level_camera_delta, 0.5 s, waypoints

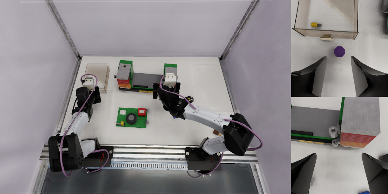R 109 781 496, -1 39 92, 100 -2 1, 89. L -321 851 508, -5 48 88, 100 0 6, 48. Camera 956, 0 87 50, 100 1 0

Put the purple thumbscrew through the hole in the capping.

R500500500500500500501 L500514496498500500501
